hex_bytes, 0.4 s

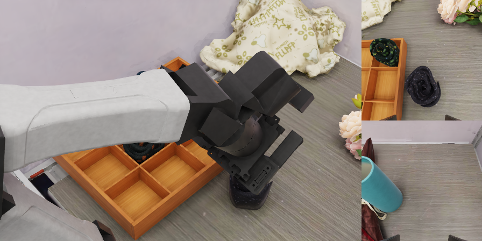R 536 485 84, 53 70 49, 68 0 -73, 74. L 93 580 467, 36 78 51, 70 14 -70, 74. Camera 701, 1 72 70, 100 -1 0

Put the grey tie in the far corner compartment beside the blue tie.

8008008008008008000007F28307F37FE803801000
